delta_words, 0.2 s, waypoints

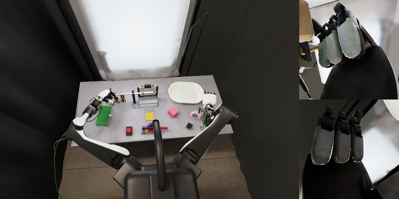R 432 1050 588, -21 81 54, -31 47 -82, 94, tips 29 130 73, 31 13 84, 25 72 2, 41 69 -11, 56 66 -23. L -257 1079 608, 94 35 5, -7 3 100, 25, tips 29 -98 73, 31 -51 80, 11 -76 7, 25 -76 -5, 40 -76 -18. Camera 1219, 1 87 50, 100 -1 0

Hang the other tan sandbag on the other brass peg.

R right 0 tipaway 0 L left 2 up 3 away 9 tipaway 0 close 25t500500500
